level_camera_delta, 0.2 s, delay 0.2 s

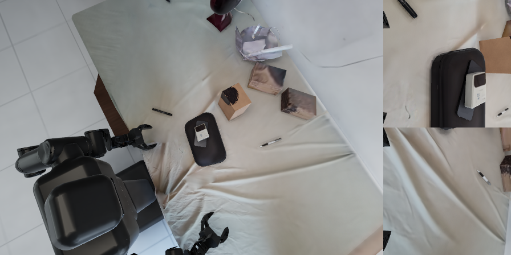R 153 1120 -216, 59 57 57, 70 0 -72, 94. L -205 1131 224, 75 60 26, 31 2 -95, 94. Camera 1263, 0 97 23, 100 0 0

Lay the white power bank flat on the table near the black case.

L548495505504531507500
